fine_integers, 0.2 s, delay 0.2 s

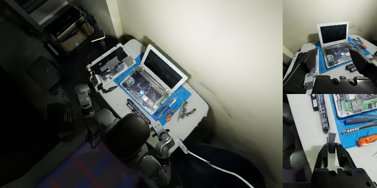R 145 -84 42, 7 45 -89, 97 -23 -4, 18. L 155 285 216, 91 -34 -24, -35 -94 1, 82. Camera 108 16 1004, 13 13 -98, 71 -71 0
14537,-8426,4229,-21863,-17082,-4909,1796,15523,28532,21642,22792,-3941,17721,8179

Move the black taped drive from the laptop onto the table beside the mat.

11505,-9877,2839,-22414,-17360,-4874,392,15522,28527,21646,22791,-3945,17721,8180
